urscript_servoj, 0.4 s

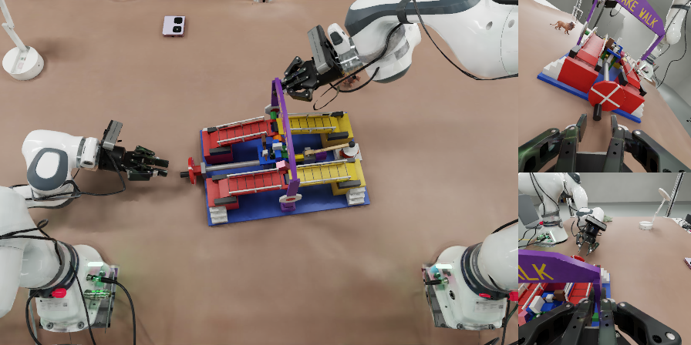R joints 4 20 32 -119 76 136 -126, 449 -27 214, -15 85 -51, 99 17 -1, 9. L joints 96 81 -51 -161 39 155 62, 282 302 61, -8 -93 -35, -85 -12 52, 38. Camera -94 15 1027, 35 1 -94, 1 -100 -1
servoj([0.0751, 0.3456, 0.5553, -2.0838, 1.3308, 2.3820, -2.1957]) # right
rq_move(229) # right
servoj([1.6807, 1.4114, -0.8858, -2.8074, 0.6849, 2.7024, 1.0807]) # left
rq_move(142) # left

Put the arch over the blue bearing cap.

servoj([0.0777, 0.3770, 0.5545, -2.0754, 1.3307, 2.3900, -2.2170]) # right
rq_move(255) # right
